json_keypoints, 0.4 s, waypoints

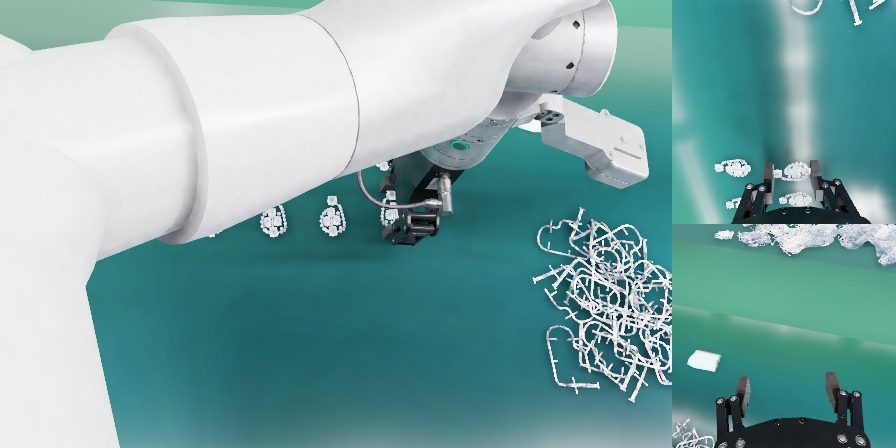R 461 -326 145, 79 19 -58, 25 -97 3, 71. L 415 -12 24, 1 1 -100, -100 5 -1, 34. Camera 144 209 703, 34 -23 -91, -8 -97 21
{"right": {"points": [366.4, -348.8, 214.1, 449.9, -282.0, 143.3, 472.9, -369.6, 145.8]}, "left": {"points": [414.2, -12.8, 144.4, 387.9, -10.7, 24.3, 441.8, -13.1, 24.6]}}

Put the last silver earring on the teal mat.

{"left": {"points": [414.3, -12.8, 136.4, 392.4, -11.8, 16.4, 436.0, -13.1, 16.4]}}
